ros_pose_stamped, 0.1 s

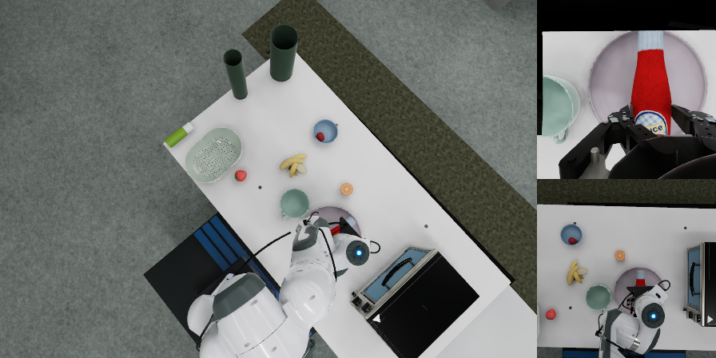R 391 -64 72, 0 0 -100, 4 -100 0, 61. Camera 261 168 1299, 8 10 -99, 77 -63 0
pose: {position: {x: 0.3912, y: -0.0644, z: 0.0719}, orientation: {x: -1.000, y: -0.018, z: 0.000, w: 0.002}}
gripper: {position: 0.0611}

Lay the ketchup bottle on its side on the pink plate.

pose: {position: {x: 0.3990, y: -0.0671, z: 0.0548}, orientation: {x: -1.000, y: -0.017, z: -0.001, w: -0.004}}
gripper: {position: 0.0215}
